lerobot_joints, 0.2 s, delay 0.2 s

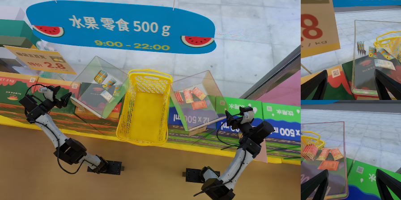R joints -36 70 67 -31 -53 -27, 340 -397 427, 88 34 -34, 35 -94 -3, 79. L joints 52 102 101 -53 67 50, 373 532 425, 86 -39 -32, -40 -91 4, 79. Camera 0 4 1408, 35 4 -94, 9 -100 -1
{"right_j1.pos": -36.4, "right_j2.pos": 70.4, "right_j3.pos": 67.5, "right_j4.pos": -31.1, "right_j5.pos": -52.7, "right_j6.pos": -26.6, "right_grip.pos": 80, "left_j1.pos": 51.8, "left_j2.pos": 102.5, "left_j3.pos": 101.1, "left_j4.pos": -53.2, "left_j5.pos": 66.8, "left_j6.pos": 50.1, "left_grip.pos": 81}

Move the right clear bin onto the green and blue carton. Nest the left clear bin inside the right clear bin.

{"right_j1.pos": -37.2, "right_j2.pos": 71.2, "right_j3.pos": 65.4, "right_j4.pos": -27.0, "right_j5.pos": -60.0, "right_j6.pos": -25.2, "right_grip.pos": 70, "left_j1.pos": 52.5, "left_j2.pos": 103.7, "left_j3.pos": 99.6, "left_j4.pos": -48.9, "left_j5.pos": 75.7, "left_j6.pos": 48.7, "left_grip.pos": 70}
